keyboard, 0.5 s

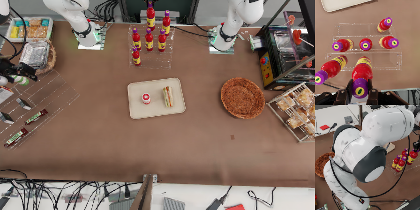R -33 663 818, 1 100 0, -100 1 9, 29. Camera 1042, 1 95 32, 100 -1 0

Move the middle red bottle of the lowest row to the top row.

> f10 x28
